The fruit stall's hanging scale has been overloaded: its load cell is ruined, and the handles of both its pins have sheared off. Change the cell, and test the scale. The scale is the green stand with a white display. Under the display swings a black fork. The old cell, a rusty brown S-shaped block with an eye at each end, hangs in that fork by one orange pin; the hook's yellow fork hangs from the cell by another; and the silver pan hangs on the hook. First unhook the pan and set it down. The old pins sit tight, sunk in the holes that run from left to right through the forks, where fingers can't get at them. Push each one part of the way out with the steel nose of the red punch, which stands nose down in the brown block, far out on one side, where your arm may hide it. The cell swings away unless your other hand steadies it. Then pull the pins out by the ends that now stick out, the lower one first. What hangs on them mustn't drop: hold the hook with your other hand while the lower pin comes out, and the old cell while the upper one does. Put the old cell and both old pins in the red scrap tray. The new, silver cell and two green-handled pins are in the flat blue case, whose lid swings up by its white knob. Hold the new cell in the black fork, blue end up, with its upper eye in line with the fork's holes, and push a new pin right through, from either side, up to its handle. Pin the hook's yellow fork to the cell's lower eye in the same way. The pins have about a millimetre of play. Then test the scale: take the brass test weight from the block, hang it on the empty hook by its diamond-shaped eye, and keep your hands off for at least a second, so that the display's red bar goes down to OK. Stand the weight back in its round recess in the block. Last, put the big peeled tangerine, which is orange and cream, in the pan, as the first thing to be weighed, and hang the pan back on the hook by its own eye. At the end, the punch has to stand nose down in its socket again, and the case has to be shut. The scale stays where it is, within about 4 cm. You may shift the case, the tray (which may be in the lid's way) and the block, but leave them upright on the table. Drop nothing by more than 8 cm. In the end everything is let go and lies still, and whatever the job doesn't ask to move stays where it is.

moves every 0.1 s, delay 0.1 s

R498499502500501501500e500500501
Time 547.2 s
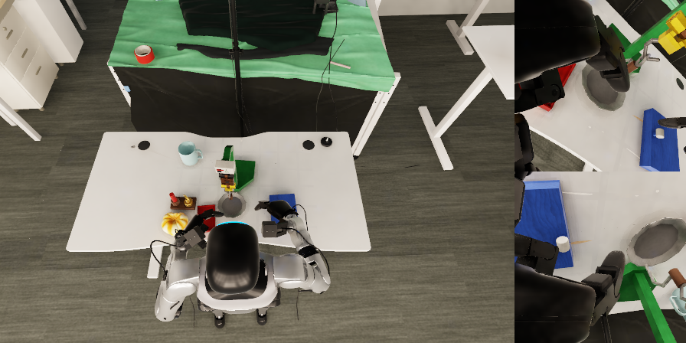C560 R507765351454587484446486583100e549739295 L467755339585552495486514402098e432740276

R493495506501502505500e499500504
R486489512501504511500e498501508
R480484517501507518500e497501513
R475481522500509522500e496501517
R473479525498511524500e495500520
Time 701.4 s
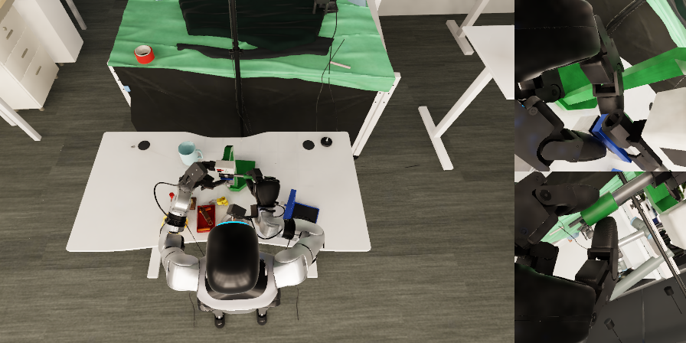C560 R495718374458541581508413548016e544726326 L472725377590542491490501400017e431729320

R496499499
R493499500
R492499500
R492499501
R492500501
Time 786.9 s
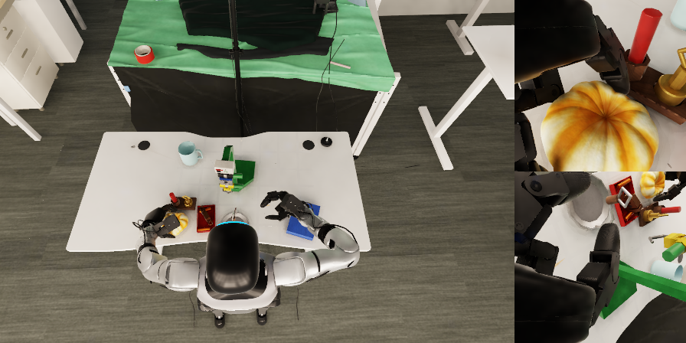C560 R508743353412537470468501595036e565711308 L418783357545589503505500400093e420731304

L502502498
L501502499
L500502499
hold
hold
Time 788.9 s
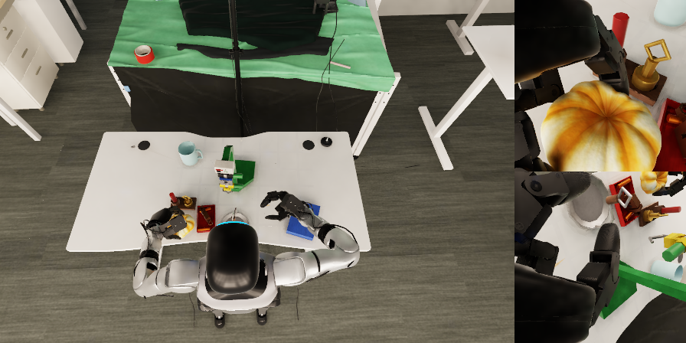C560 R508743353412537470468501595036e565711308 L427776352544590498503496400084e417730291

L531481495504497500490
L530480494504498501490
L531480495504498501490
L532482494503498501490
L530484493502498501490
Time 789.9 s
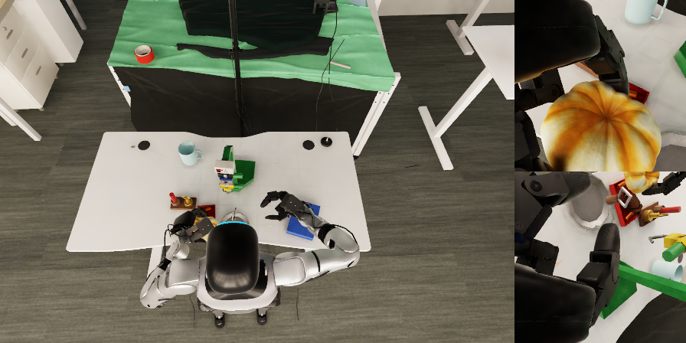C560 R508743353412537470468501595036e565711308 L451769347545589501508497400084e422735285

L510501501
L508500501
L508499501
L508499501
L508499502
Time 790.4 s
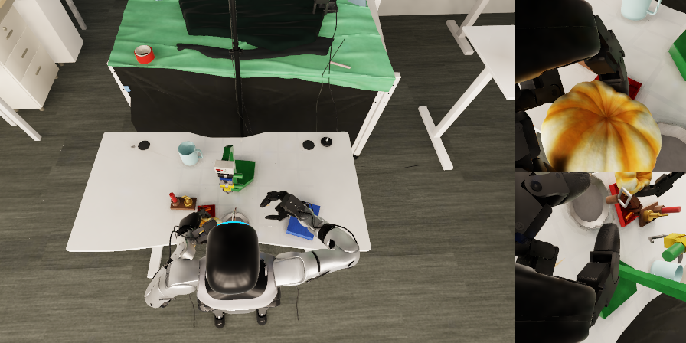C560 R508743353412537470468501595036e565711308 L456770346545589502508498400084e425737285

L506499502
L503498502
L501498502
L500497502
L500497502
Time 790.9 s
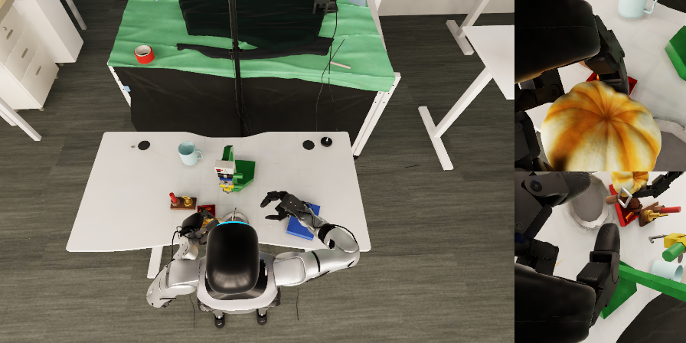C560 R508743353412537470468501595036e565711308 L458771346545589502508498400084e426738285

L500497502
L500497503
L500497502
L500498501
L500498501
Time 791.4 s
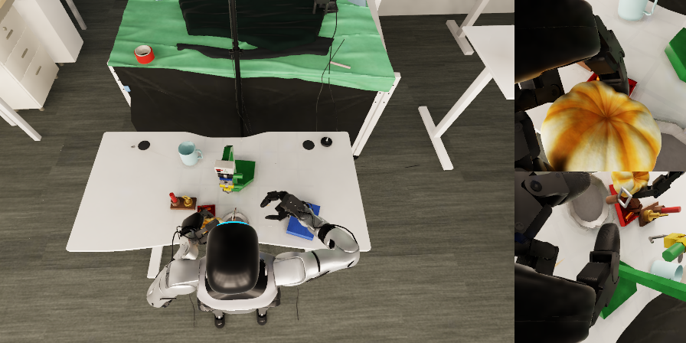C560 R508743353412537470468501595036e565711308 L458770347544590503508499400084e426738285

hold
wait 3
L511506498500499500490
L522511496
L529516494
L528518494
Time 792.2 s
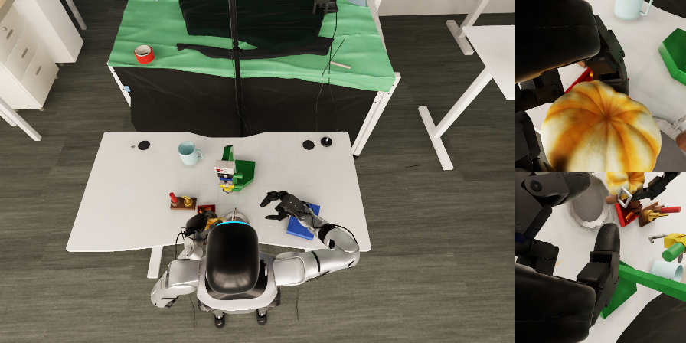C560 R508743353412537470468501595036e565711308 L463772347545589505510501400084e429740286

L526515500499500501490
L524513506
L521511511
L519510512
L513508508
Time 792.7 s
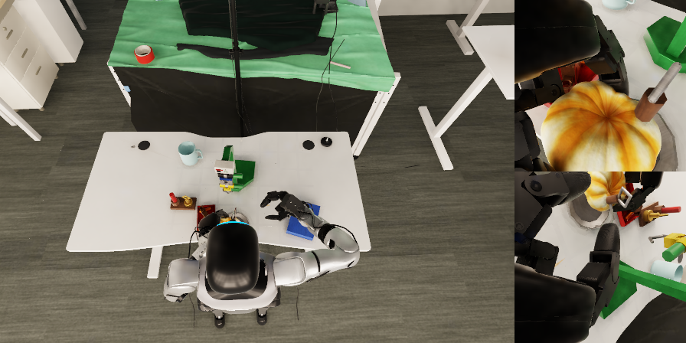C560 R508743353412537470468501595036e565711308 L473776350545589506510501401084e437744290

L510507506
L509507505499500501490
L511506505
L510505504
L507503502
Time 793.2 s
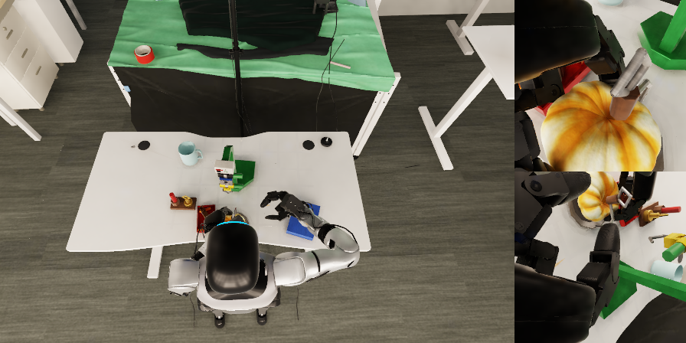C560 R508743353412537470468501595036e565711308 L476779353544590506512500401084e441745295

L507504501
L507506501
L508507502
L507506502
L506504501
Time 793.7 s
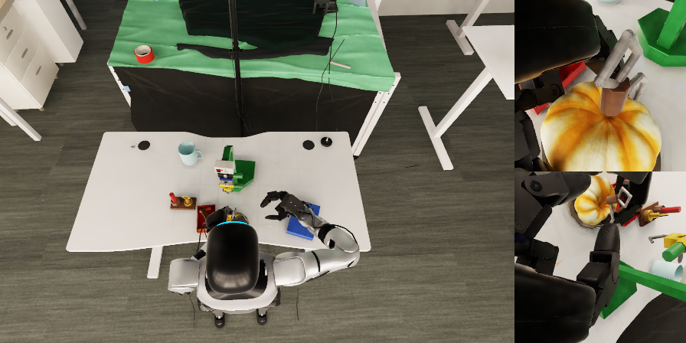C560 R508743353412537470468501595036e565711308 L478781355543590506511501401084e443745296

L505502499
L505501498
L505501498
L505501498
L505501498
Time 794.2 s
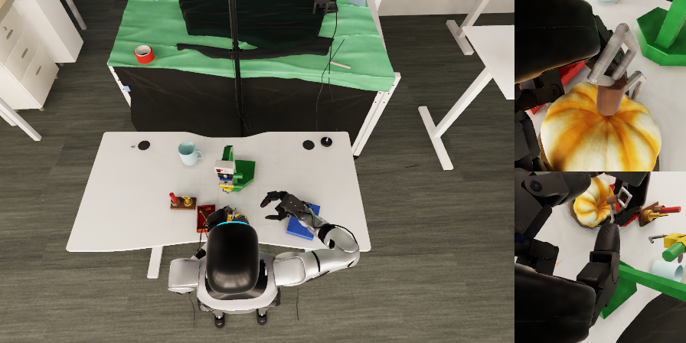C560 R508743353412537470468501595036e565711308 L478782355543590506511501401084e443745297

L504500498
L503501499
L501500499
hold
hold
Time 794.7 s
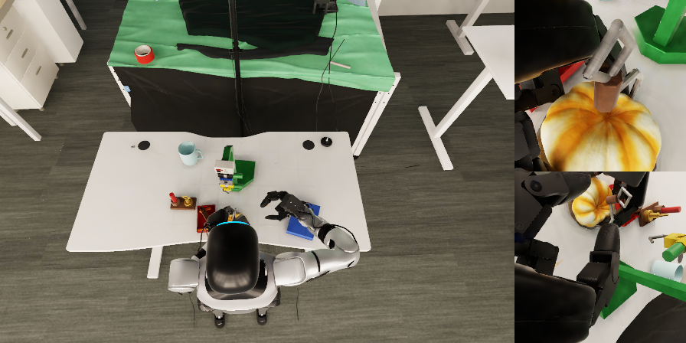C560 R508743353412537470468501595036e565711308 L479782355544590505511501401084e444745297

hold
hold
L500500500500500500516
L500500500500500500516
R488510501500507498500 L495492500500500500514
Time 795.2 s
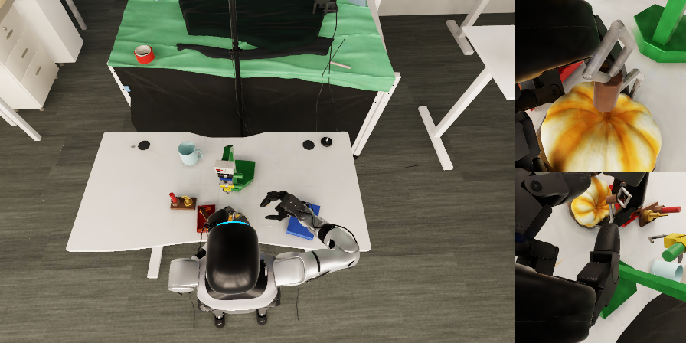C560 R508743353412537470468501595036e565712309 L479782355544590505510500401085e443745297

R476519503501513496500 L491484500500500500509
R479517500500510496500 L493486500501499500507
R481518499500510495500 L484483499501499501506
R479520500500512495500 L474479499501499501505
R479518499500510496500 L476479500501499501505
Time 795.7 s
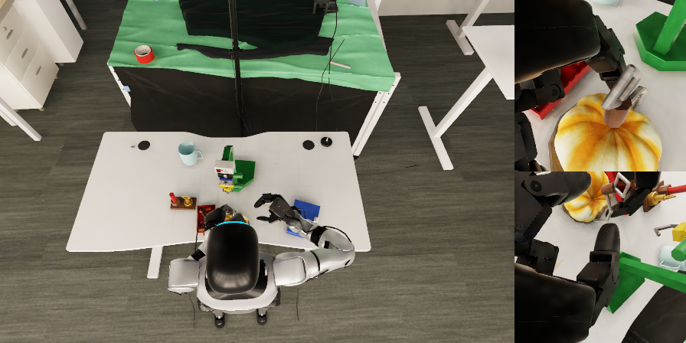C560 R500749355410540485484501599036e562717310 L476776354545589504509499400091e440744296

R480518499500510495500 L474479500501499498505
R479519500500511494500 L470478500501499496505
R477518499500510495500 L467477500501499495500
R477521500500512494500 L470475501501501490500
R474523500500513493500 L467474502501502486500
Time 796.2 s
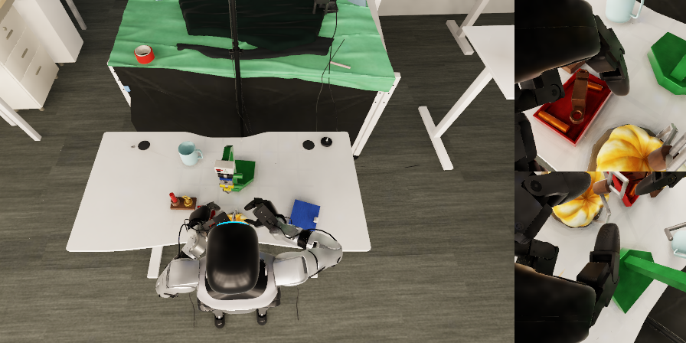C560 R491756355411545501502502600036e556726313 L464767353548587503509499400092e430741292

R481519500500510494500 L474479503502501488500
R492512499501505495500 L475478503503501487500
R499505498501501497500 L474480502502501487500
R497502496 L472481502501500488500
R497501496 L481486503501499492500
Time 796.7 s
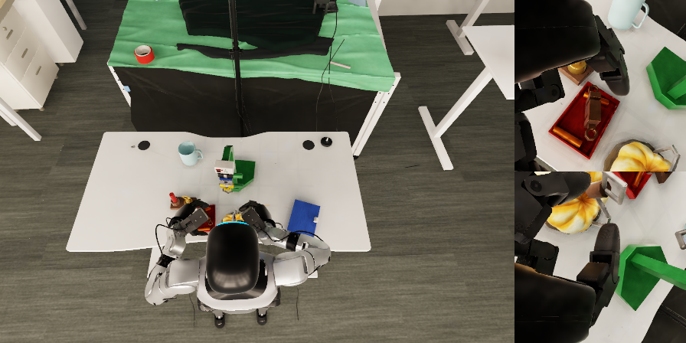C560 R485762356414550512514501599036e549733314 L453759352564576502505499400092e424737287

R497501496 L483489502501499494500
R496501496 L483491502501499495500
R497500496 L482491502501499495500
R498500497 L484491502501499495500
R498499498 L485492501500499496500
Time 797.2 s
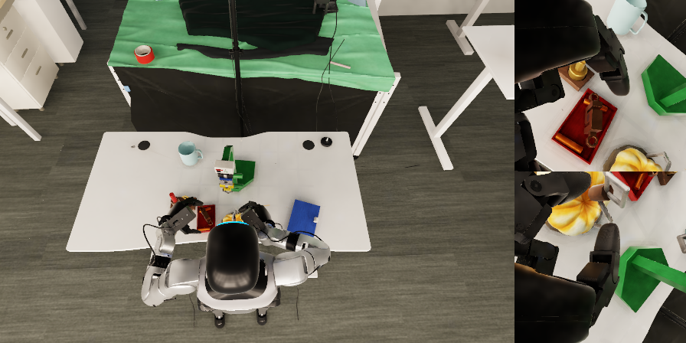C560 R485762356414550511513501599036e549733314 L448754352572569502503500400092e422735286

L486493501500499496500
L486494501500498497500
L486494501501498497500
L487494501501498498500
L490496501
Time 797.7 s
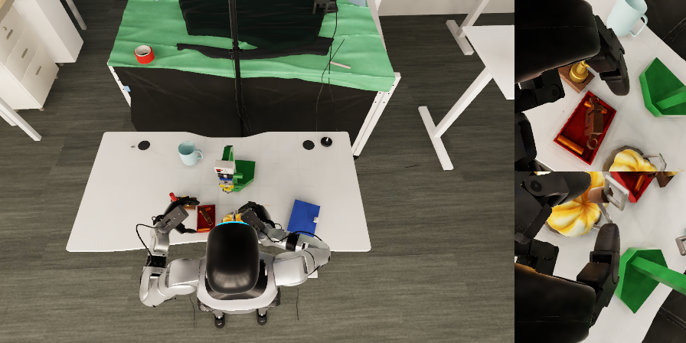C560 R485762355414550511513501599036e549733314 L445752352576565501502500400092e421734286

L492497501
L493498501
L493498501
L493498501
L493498501
L495499502
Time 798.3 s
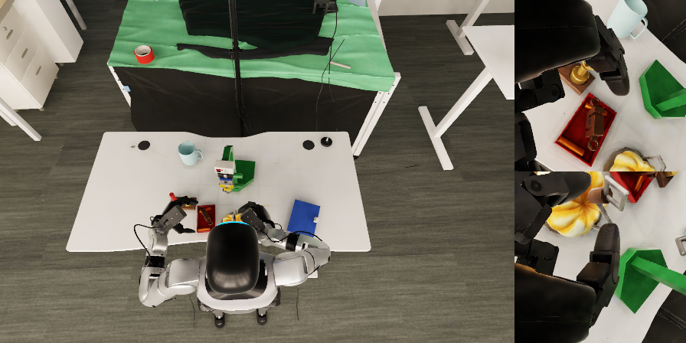C560 R484762355414550511513501599036e549733314 L444751352576565502503500400092e421734285

L497500501
hold
hold
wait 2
R495504501
R491507501500501500500
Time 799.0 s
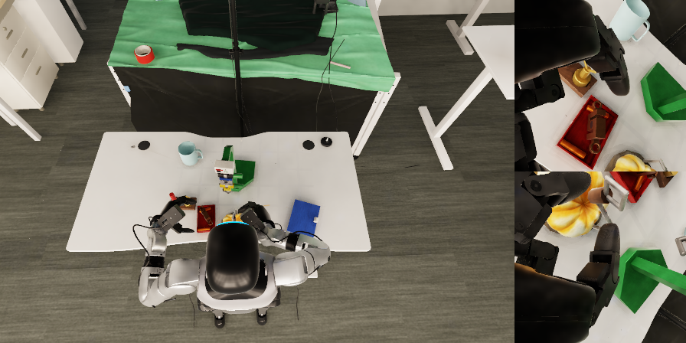C560 R484762355414550510512501599036e548733314 L443751352576565503504500400092e421734285

R491508502
R496505503
R497505502
R496504502501501499500
R495504503
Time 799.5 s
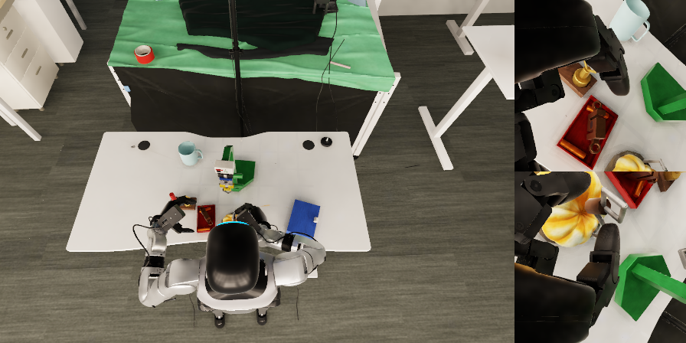C560 R481765355414550511513502599036e545735315 L443751352576565503504500400092e421734285

R494505503
R494505503501501499500
R497503503
R499501502
hold
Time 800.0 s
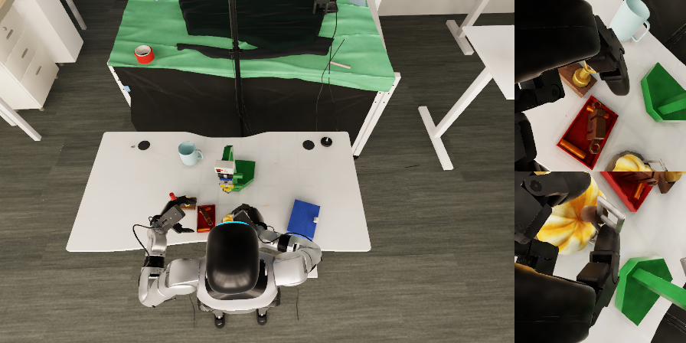C560 R478766355414550512515502599036e542737315 L443751352576565503504500400092e421734285

R500499502
R500499502
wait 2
R500500501500500500463
R500500500500500500463
R500500500500500500476
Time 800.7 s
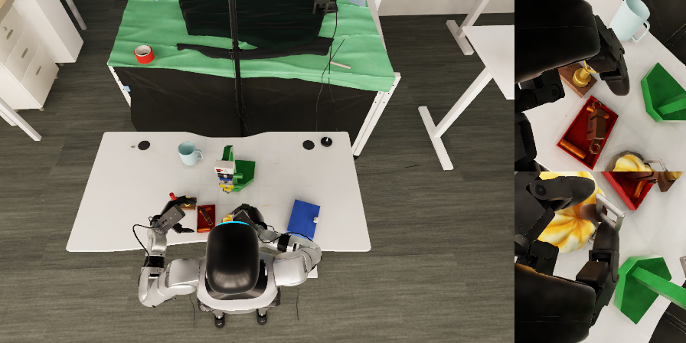C560 R478766356415551512515501599021e542737315 L443751352576565503504500400092e421734285

R500500500500500500490
R499500500500500500490
R500500500500500500490
R501491502
R501482504
R505478517
R509479530500499502490
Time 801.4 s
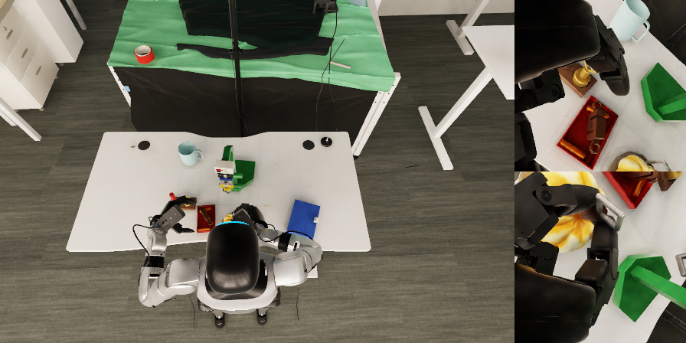C560 R479764356416552512514501599014e543735317 L443751352576565503504500400092e421734285

R511484532500499502490
R511488530500499502490
R509489526
R508489525500500502490
R507489522
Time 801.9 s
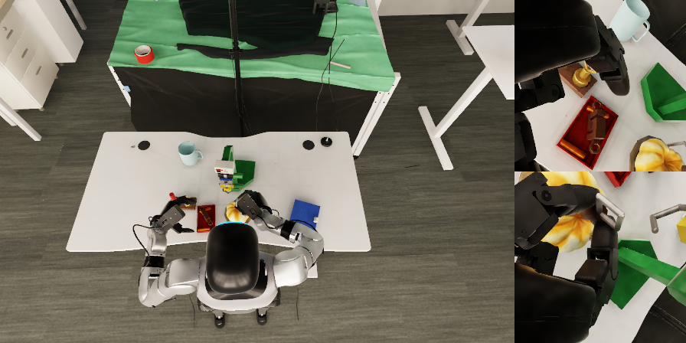C560 R482759368415552508511502599014e544731322 L443751352576565503504500400092e421734285

R506490519501500502490
R506491517
R504491513
R500491510
R496492509
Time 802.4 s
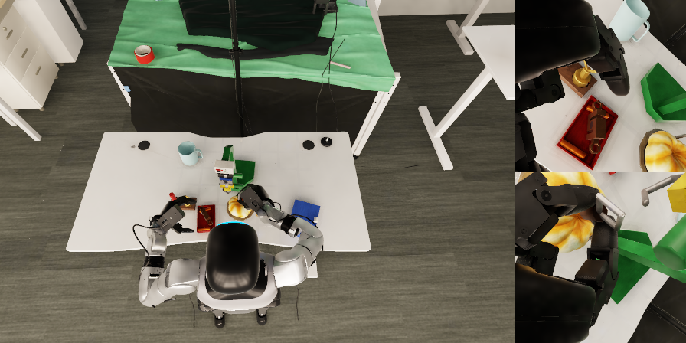C560 R484758373415552507510503599014e543729325 L443751352576565503504500400092e421734285

R494492509
R493492509
R495492508
R498493507
R500494506
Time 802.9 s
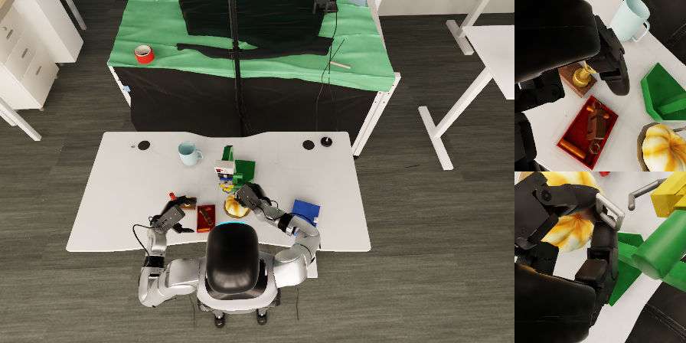C560 R481758374415552507510503599014e541729326 L443751352576565503504500400092e421734285

R500493505
R500493505
R500493505
R500494504
R500496503
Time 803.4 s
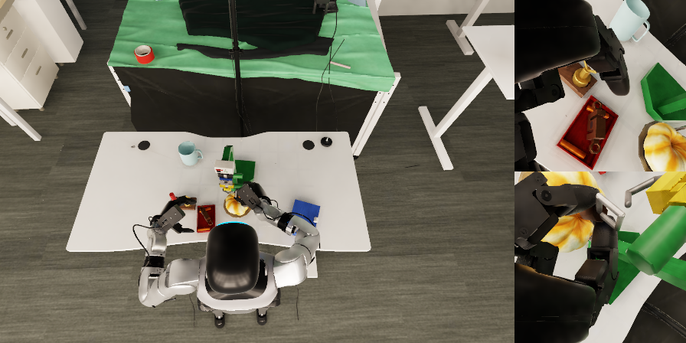C560 R481757375415551508510502599014e541729326 L443751352576565503504500400092e421734285

R500498502
hold
hold
hold
hold
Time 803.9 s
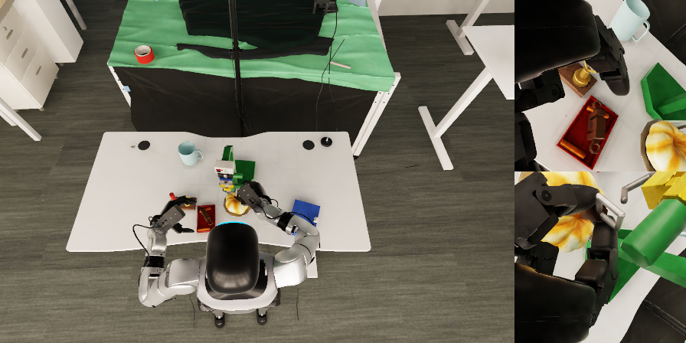C560 R481756376414551509511501599014e541729326 L443751352576565503504500400092e421734285

R494499501
R489499502
R487503503
R488507502
R491511502
R491512501
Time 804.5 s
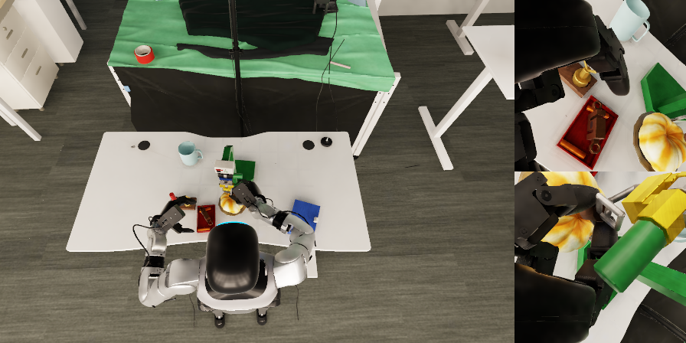C560 R476756377414549509511502599014e537729328 L443751352576565503504500400092e421734285

R494509501
R496509500
R496509500
R496510500
R497507498
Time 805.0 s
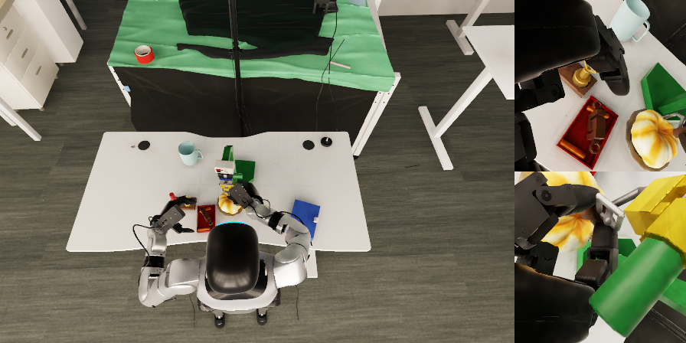C560 R474760378414550510512502599014e533731328 L443751352576565503504500400092e421734285

R499508498
R499509498
R500512498
R500510497
R500508496
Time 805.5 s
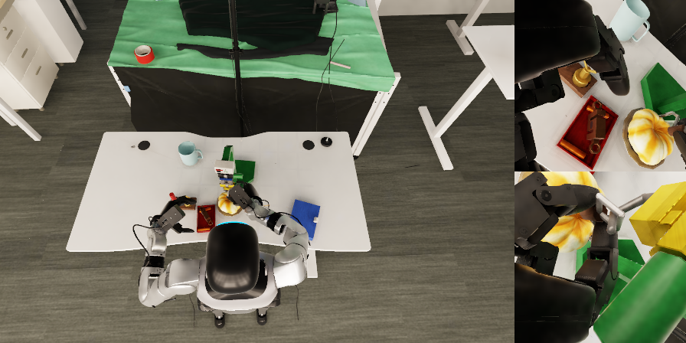C560 R473762378414550510512501599014e532731328 L443751352576565503504500400092e421734285

R500507495
R500506496
R500506496
R500505497
R500504497
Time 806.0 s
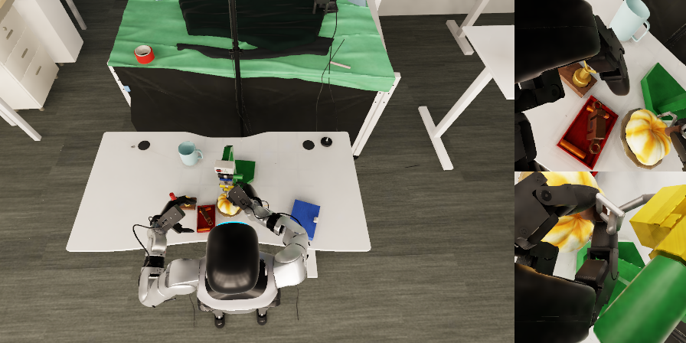C560 R473763378414550509511501599014e531732327 L443751352576565503504500400092e421734285

R500503498
hold
hold
hold
R500500500500501500540
R500500500500501500540
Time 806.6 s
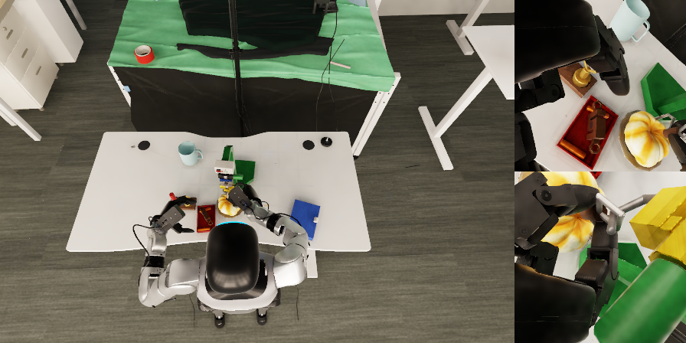C560 R473763377414551509511501599015e531732327 L443751352576565503504500400092e421734285

R500500500500500500540
R500499500500500501540
R500499500500500501540
R499499500500500501531
R499499500500500501521
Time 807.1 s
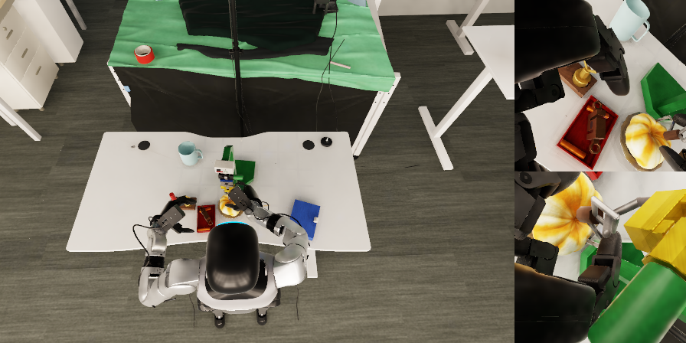C560 R473764377414551509512501599059e531732327 L443751352576565503504500400092e421734285

R500499501500500500514
R501500501500500500510
R500500500500500500508
R500500500500500500507
R500500501500500500506
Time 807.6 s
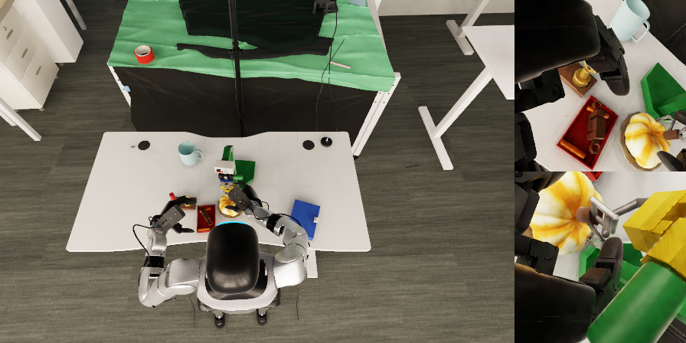C560 R473764377414550509511501599071e532732327 L443751352576565503504500400092e421734285

R500500501500500500505
R511494499500500500505
R520488498500500500505
R528486491500499499505
R531488485499498498505
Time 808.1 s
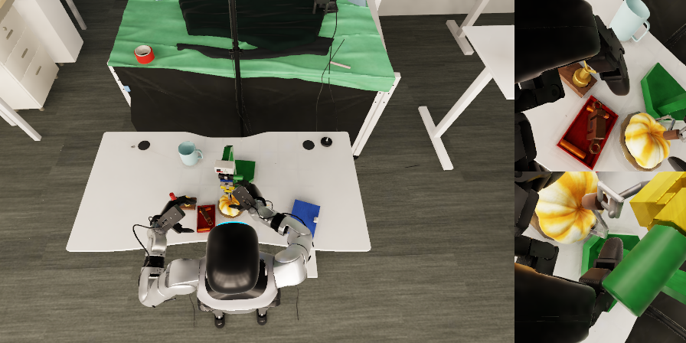C560 R478761377415551510512500599072e536731326 L443751352576565503504500400092e421734285

R529490484499497498505
R527490483499496499505
R530491482499496498505
R534491482500496497505
R532490481500496498505
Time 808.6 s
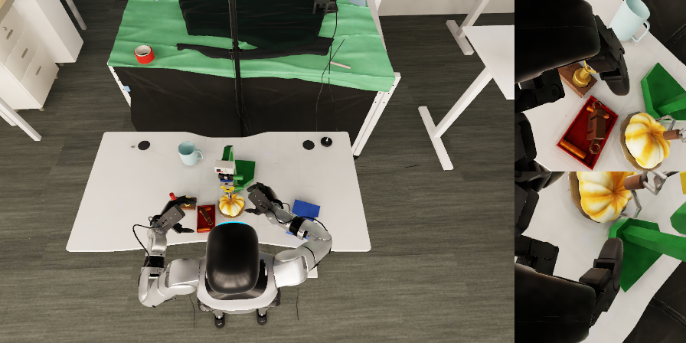C560 R494758371417556506508501600072e551725321 L443751352576565503504500400092e421734285

R532490482500496498505
R533490483500496498505
R533490483500496498505
R534491483500496498505
R531491485501497498505
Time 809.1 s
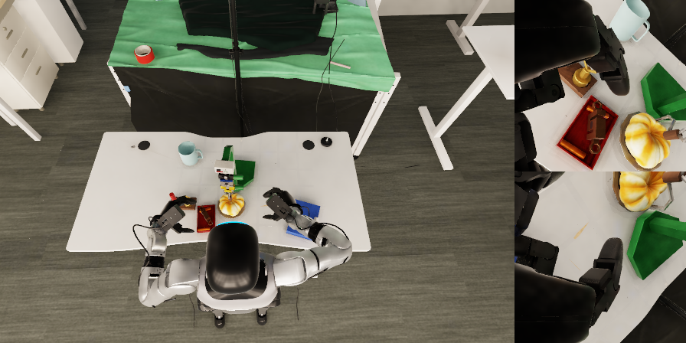C560 R510755363420561501503501600072e562716312 L443751352576565503504500400092e421734285

R521493490
R518493492501498499500
R518494493501498498500
R520495493500499497500
R516497494
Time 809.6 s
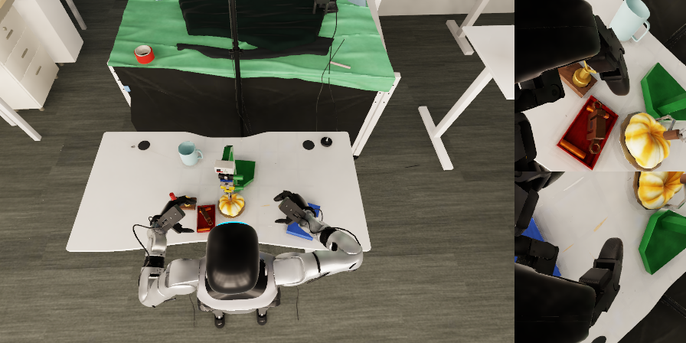C560 R520752358422562498499501600072e566708306 L443751352576565503504500400092e421734285

R514498496500500498500
R513498497
R513499498
R513499497500500498500
R513499497
